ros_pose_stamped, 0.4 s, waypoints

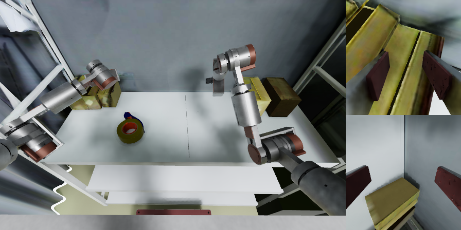R 710 -225 179, 62 -22 -75, 77 -1 64, 84. L 799 398 122, 63 26 -73, 38 -93 0, 41. Base. Head 0 48. Camera 63 3 660, 67 0 -75, 0 -100 0
right_pose: {position: {x: 0.7097, y: -0.2246, z: 0.1788}, orientation: {x: 0.692, y: 0.630, z: 0.167, w: 0.310}}
right_gripper: {position: 0.0838}
left_pose: {position: {x: 0.7987, y: 0.3982, z: 0.1224}, orientation: {x: -0.914, y: -0.178, z: -0.357, w: 0.071}}
left_gripper: {position: 0.0406}
base: {forward: 0.0000, left: 0.0000, turn_left: 0.000}
head: {pan: 0.000, tilt: 0.837}

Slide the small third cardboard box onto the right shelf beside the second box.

right_gripper: {position: 0.0840}
left_pose: {position: {x: 0.7959, y: 0.3904, z: 0.1224}, orientation: {x: -0.915, y: -0.174, z: -0.359, w: 0.065}}
left_gripper: {position: 0.0402}
